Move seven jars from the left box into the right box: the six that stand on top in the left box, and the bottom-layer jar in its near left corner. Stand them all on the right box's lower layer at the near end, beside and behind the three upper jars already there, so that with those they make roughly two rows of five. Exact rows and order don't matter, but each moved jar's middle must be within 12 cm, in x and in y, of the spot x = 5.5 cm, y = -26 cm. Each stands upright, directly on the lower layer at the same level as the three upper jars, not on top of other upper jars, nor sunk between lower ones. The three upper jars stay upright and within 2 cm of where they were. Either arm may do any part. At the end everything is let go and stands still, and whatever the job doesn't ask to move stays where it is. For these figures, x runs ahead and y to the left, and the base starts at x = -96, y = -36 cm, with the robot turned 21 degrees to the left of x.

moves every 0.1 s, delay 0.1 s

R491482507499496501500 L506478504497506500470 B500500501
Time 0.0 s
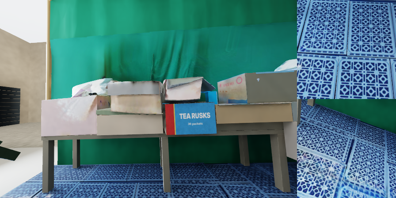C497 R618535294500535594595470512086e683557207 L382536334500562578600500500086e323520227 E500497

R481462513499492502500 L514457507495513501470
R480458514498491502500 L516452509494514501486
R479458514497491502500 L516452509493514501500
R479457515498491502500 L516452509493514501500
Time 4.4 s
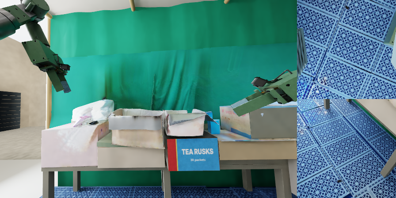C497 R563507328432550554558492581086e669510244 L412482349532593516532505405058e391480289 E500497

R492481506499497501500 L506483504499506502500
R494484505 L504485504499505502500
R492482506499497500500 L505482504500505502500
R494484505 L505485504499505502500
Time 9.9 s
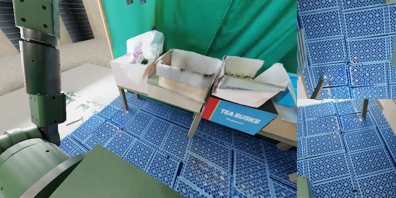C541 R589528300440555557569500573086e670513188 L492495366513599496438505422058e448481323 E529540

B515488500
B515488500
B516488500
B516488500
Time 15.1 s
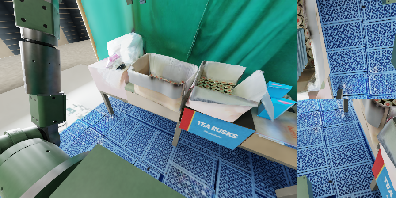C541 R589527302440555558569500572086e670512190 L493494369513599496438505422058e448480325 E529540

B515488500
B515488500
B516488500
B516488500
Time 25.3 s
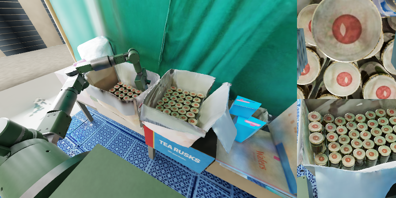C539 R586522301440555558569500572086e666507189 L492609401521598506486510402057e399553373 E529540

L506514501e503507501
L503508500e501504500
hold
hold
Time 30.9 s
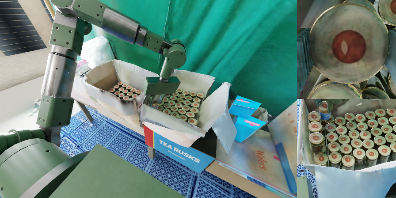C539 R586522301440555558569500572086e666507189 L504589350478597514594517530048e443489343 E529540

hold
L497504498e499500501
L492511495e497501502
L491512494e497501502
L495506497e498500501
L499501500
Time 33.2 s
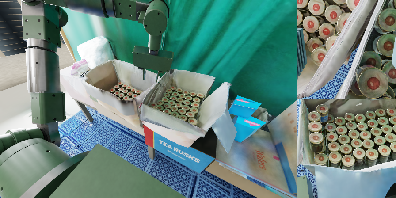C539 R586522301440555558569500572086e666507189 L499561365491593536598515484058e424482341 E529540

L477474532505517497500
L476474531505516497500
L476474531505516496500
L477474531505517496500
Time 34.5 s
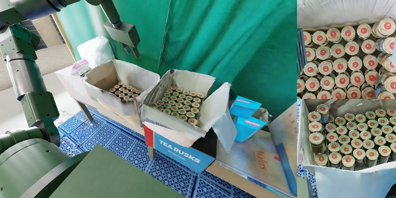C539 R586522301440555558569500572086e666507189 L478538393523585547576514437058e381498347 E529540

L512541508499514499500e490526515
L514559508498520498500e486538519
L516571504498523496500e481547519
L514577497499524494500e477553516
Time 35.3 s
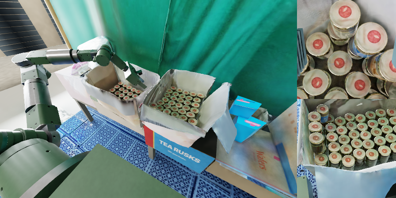C539 R586522301440555558569500572086e666507189 L490589390559578521524507403058e366533357 E529540

L499541473503515491500e477535490
L498529478502510492500e481525490
L498516487501505495500e489514493
L498505495e496505497
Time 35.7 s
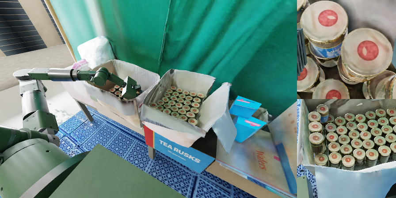C539 R586522301440555558569500572086e666507189 L490605379571570511505510401058e357547354 E529540

L499501499
hold
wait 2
L502504498e502500502
L506513495e505503504
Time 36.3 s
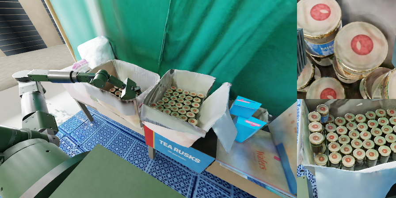C539 R586522301440555558569500572086e666507189 L490606379572569510505510401058e356548353 E529540

L506515493e505504504
L502507496e503502502
hold
hold
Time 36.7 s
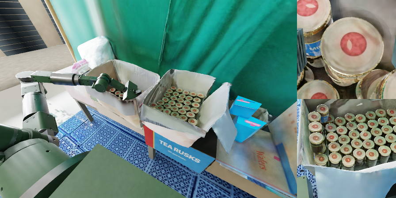C539 R586522301440555558569500572086e666507189 L491610377572569511505510401058e357549354 E529540

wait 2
L501501500
L502502500
L503502500
L503502501500501500500
L502503501
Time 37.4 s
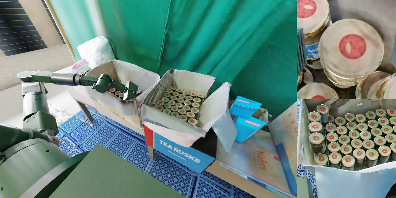C539 R586522301440555558569500572086e666507189 L492610377572569510504511401058e358549355 E529540

L501503500
L501503500
L501502500
L501502501
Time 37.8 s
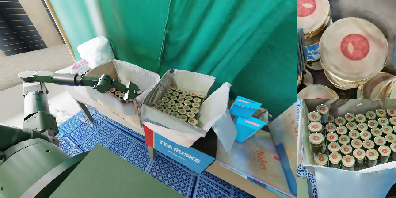C539 R586522301440555558569500572086e666507189 L493612377572569510504511401058e359549355 E529540

L501503502
L501503501
L501503501
L502502501
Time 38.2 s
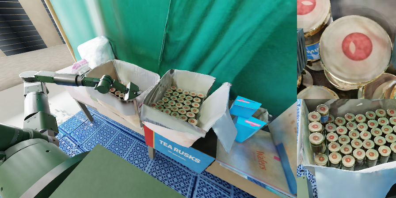C539 R586522301440555558569500572086e666507189 L493613378572569510504511401058e359550356 E529540

L502502502
L501502502
hold
hold
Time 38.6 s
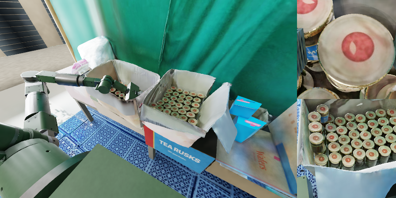C539 R586522301440555558569500572086e666507189 L494614378572569510504511401058e360550356 E529540

hold
hold
L500500500500500500460
L500500500500500500460
L500500500500500500460
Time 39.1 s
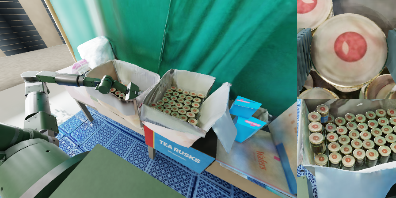C539 R586522301440555558569500572086e666507189 L494614378572569510504510401048e360550356 E529540

L500500500500500500460
L500499500500500500460
L495490500
L491480501
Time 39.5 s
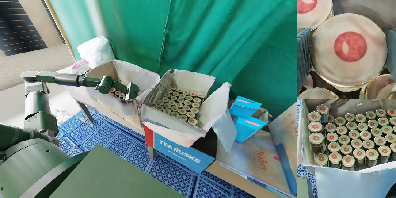C539 R586522301440555558569500572086e666507189 L493614378572569509503510401048e360550356 E529540

L487469503
L484462504
L485457504500494499490
L486456503500487499490
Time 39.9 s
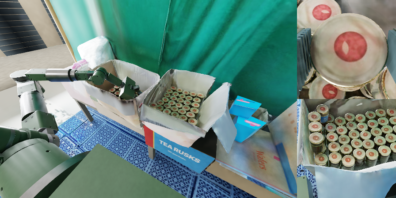C539 R586522301440555558569500572086e666507189 L488604378571570509503509400048e355547352 E529540

L492455502501484500490
L497455500502483500490
L502456498502483500490
L505456497501482500490
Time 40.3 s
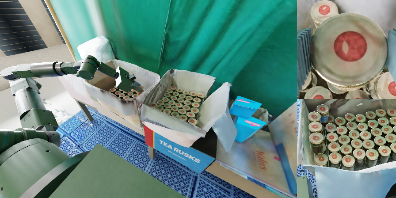C539 R586522301440555558569500572086e666507189 L484583379566569528531509405048e354540350 E529540

L508457494502483500490
L511459491502483501490
L518464485501483501490
L524469481501483501490
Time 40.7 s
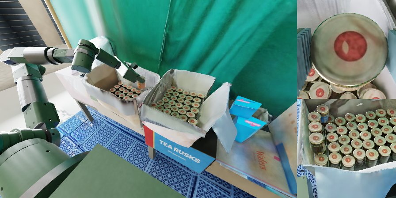C539 R586522301440555558569500572086e666507189 L488565376555570546557509418048e366523353 E529540

L526473479502483501490
L527475477502483501490
L527476476501483501490e567447485
L527476476501483501490e567451477
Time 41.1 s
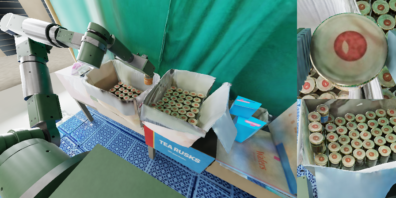C539 R586522301440555558569500572086e666507189 L499554368540569560577510437048e392499351 E529540

L527476477501483501490
L527476477501482501490
L527476476501482501490
L527477476501483501490
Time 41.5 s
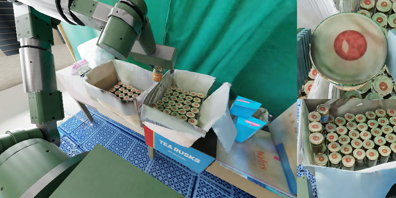C539 R586522301440555558569500572086e666507189 L509545359523570568590510458048e416482341 E529540

L515487486501491501490
L504497496
hold
hold
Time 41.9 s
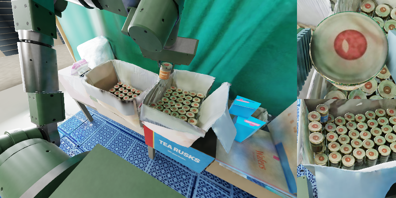C539 R586522301440555558569500572086e666507189 L516539353513569571595511472048e431475331 E529540

hold
L500502501499498499490e503502502
L502512505497492499490e514507506
L504525509495484499490e530515511
L505538509494478499490e542524515
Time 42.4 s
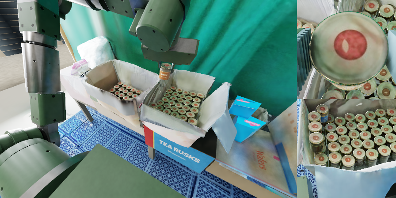C539 R586522301440555558569500572086e666507189 L517540354510570571597509477048e433476332 E529540

L505547508494474500490e550532517
L504553504495471501490e555540516
L503557498497470502490e556546513
L502557492499471504490e555551509
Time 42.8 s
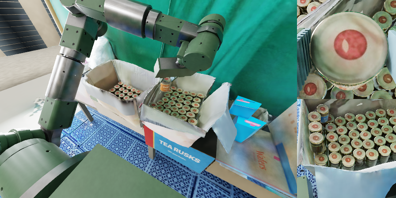C539 R586522301440555558569500572086e666507189 L518562358480576562597507523048e456492339 E529540

L501553488501473505490e550552504
L500547484502476505490e543549500
L499539483503481505490e534543498
L499528485503487504490e524533497
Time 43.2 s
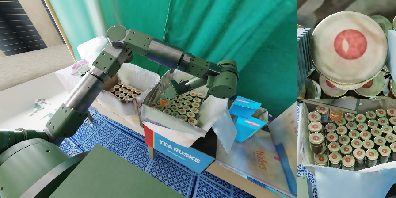C539 R586522301440555558569500572086e666507189 L519581354455573551582511556048e475511341 E529540

L499516490502493502490e514519498
L499506496501497501490e505507499
hold
hold
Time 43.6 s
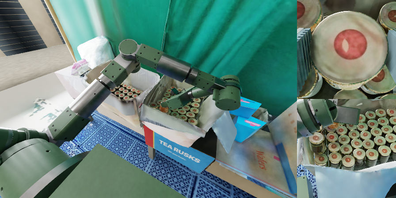C539 R586522301440555558569500572086e666507189 L518589349446569547573512567048e482521341 E529540

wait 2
L498506500e500503502
L495519499e500509505
L494521498e500509505
L497510499e499505503
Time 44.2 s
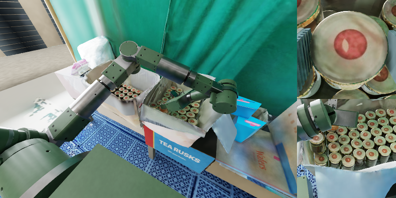C539 R586522301440555558569500572086e666507189 L517594349446569547573512567048e482522341 E529540

hold
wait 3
L500501500
L499503500
L499503499e501488493
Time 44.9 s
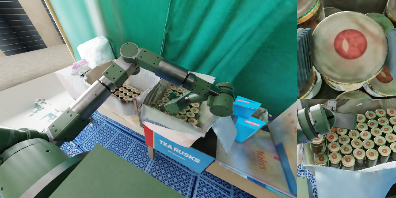C539 R586522301440555558569500572086e666507189 L517595349445569548573512567048e482523342 E529540

L500500500
L500500500
hold
L500500499
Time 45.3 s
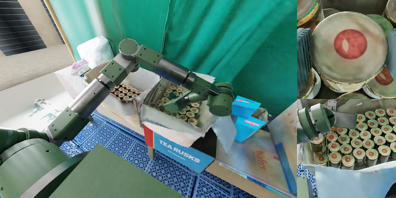C539 R586522301440555558569500572086e666507189 L516595350445569548573511567048e482520340 E529540

L501499499
L501498500
hold
L500500499499500500514
L500500499499500501509
L503490499
L506479498e502478485
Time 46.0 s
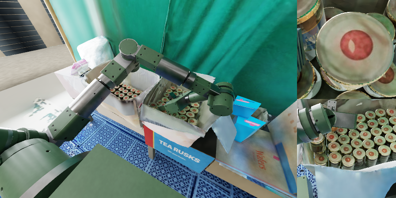C539 R586522301440555558569500572086e666507189 L516595349445569547573512568059e482519340 E529540

L507475499500507499500e497470485
L507472500500513499500
L503474504500516499500
L500476509500517499500
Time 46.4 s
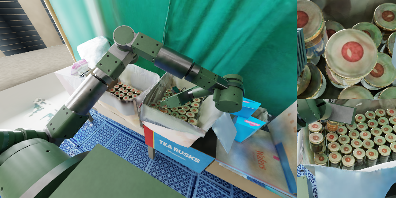C539 R586522301440555558569500572086e666507189 L519585349452569554581512557058e479510336 E529540

L497478512499518499500
L495481515499519499500
L493483517499518499500
L492484518499518499500
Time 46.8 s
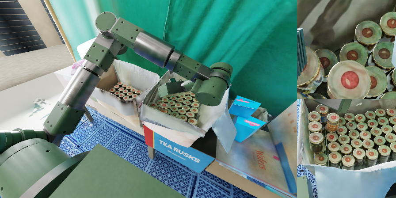C539 R586522301440555558569500572086e666507189 L517576354469570564594512532058e467503341 E529540

L491484518499518499500
L491484518498518499500
L491485518498518500500
L492485517499518500500
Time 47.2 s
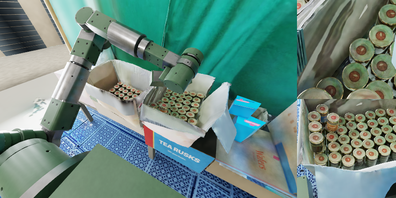C539 R586522301440555558569500572086e666507189 L514570362489572568599512503058e450500349 E529540

L491485517499518499500
L491485518499518499500
L491485518499517500500
L491485518498517500500
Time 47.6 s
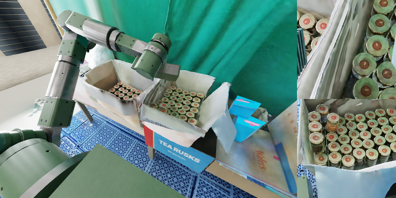C539 R586522301440555558569500572086e666507189 L510563369509573568596512475058e430501357 E529540

L490486518498518499500
L489486518499518499500
L489486518499518500500
L489487518498518500500
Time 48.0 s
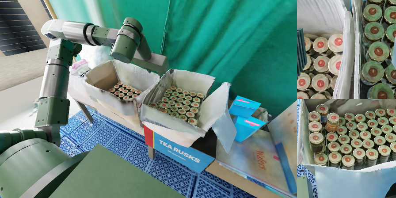C539 R586522301440555558569500572086e666507189 L506557376527574561584512448058e409507361 E529540

L489487518498517500500
L489487518498517500500
L489487518499517500500
L489488517499517500500
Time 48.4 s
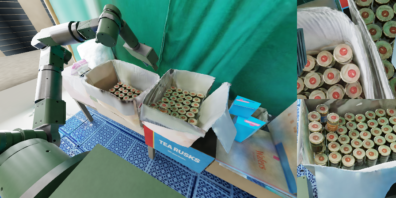C539 R586522301440555558569500572086e666507189 L502551383543576549566512426058e392516363 E529540

L489488517498518500500
L489487517498518500500
L489487517498517501500
L490487517499517501500
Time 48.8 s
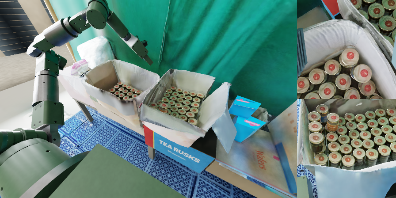C539 R586522301440555558569500572086e666507189 L497545390554577534542511410058e383523362 E529540

L495493509499510500500
L498499503
hold
hold
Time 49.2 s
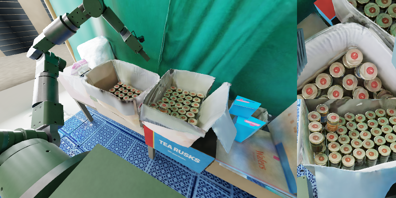C539 R586522301440555558569500572086e666507189 L495543394558577527531510405058e381526363 E529540

hold
L502514502500502501500e499506502
L507549506500508501500e494522505
L509589505500514502500e489540506
L506613498499517502500e485550505
L501616486498518501500e483551501
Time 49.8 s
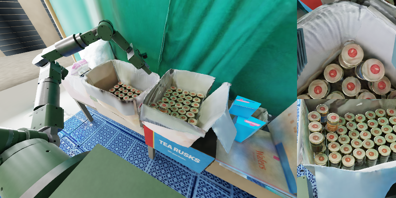C539 R586522301440555558569500572086e666507189 L499569395560578518515511402058e378536364 E529540

L496599479498515500500e484542497
L495562483498509500500e488526496
L496524493e495510498
L499504499
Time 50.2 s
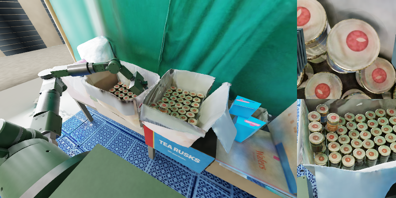C539 R586522301440555558569500572086e666507189 L498604388561579505496509400058e373552364 E529540

hold
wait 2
L502504499e500502500
L505512497e502505501
L505513497e502504501
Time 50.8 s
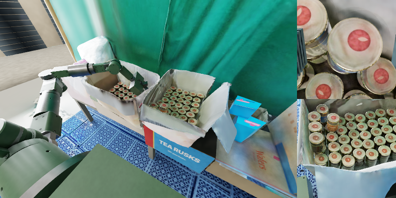C539 R586522301440555558569500572086e666507189 L498605388561579505496510401058e373552364 E529540

L502507498e501502500
hold
hold
hold
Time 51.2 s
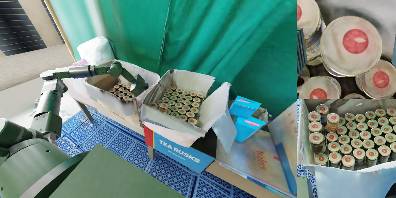C539 R586522301440555558569500572086e666507189 L499608388561579505496510401058e373554364 E529540

hold
L501501500
L501503500500499499500
L501503500
L501504500
L501504500500499500500
L501503500
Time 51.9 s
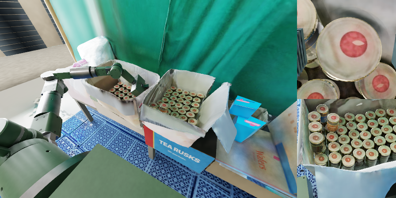C539 R586522301440555558569500572086e666507189 L500609387562578505496510401058e374554364 E529540

L501502500
L501503500
L502504500
L502503500
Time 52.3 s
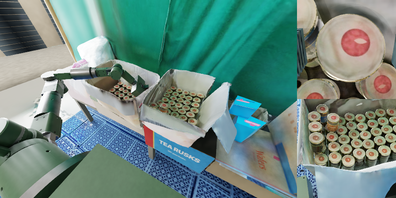C539 R586522301440555558569500572086e666507189 L500610388562578506497510401058e374555364 E529540

L501503500
L501503500
L502503500
L501502500
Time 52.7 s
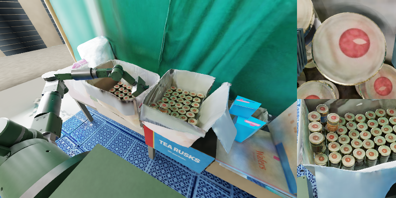C539 R586522301440555558569500572086e666507189 L500612387562578506497510401058e374555365 E529540

hold
hold
hold
L500500501500500500460
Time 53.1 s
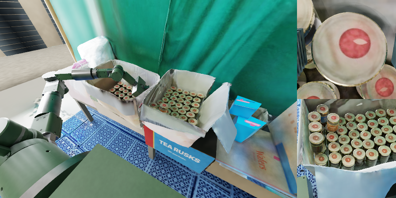C539 R586522301440555558569500572086e666507189 L501612388562578506497510401058e374555365 E529540

L500500500500500500460
L500500500500500500460
L500500500500500500460
L500500500500500500460
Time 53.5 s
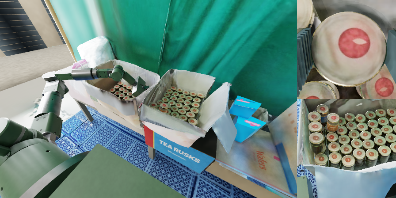C539 R586522301440555558569500572086e666507189 L501612388562578506497510401048e374555365 E529540

L496490498
L491480495
L487471493
L484463492
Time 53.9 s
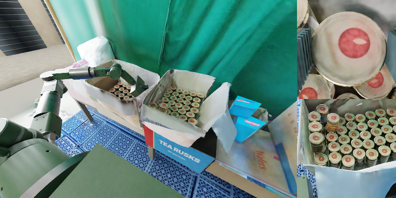C539 R586522301440555558569500572086e666507189 L498608385561579505497509400048e372554364 E529540

L482455491
L481450491
L485446492
L490445494
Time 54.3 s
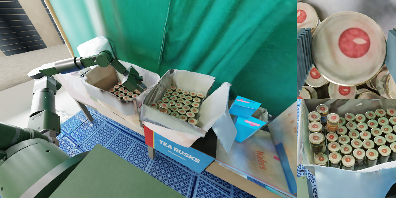C539 R586522301440555558569500572086e666507189 L490589381561579505497509400048e367547360 E529540

L495445491
L498445489
L512453479500506500490
L524461470498512499490
